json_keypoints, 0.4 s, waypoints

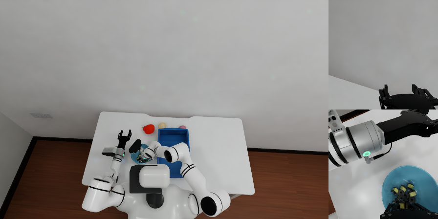R 315 151 92, 16 30 -94, 88 -47 0, 15. L 473 277 153, 100 -7 -6, -4 -93 36, 62. Camera -112 -36 1417, 53 4 -84, 8 -100 1
{"right": {"points": [296.2, 114.9, 204.5, 299.4, 159.1, 91.6, 330.4, 142.8, 91.5]}, "left": {"points": [353.7, 285.2, 160.6, 471.6, 239.1, 168.3, 474.8, 315.5, 138.4]}}

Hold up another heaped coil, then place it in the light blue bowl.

{"right": {"points": [295.2, 118.4, 191.2, 304.0, 157.6, 77.6, 321.6, 148.0, 77.5]}}
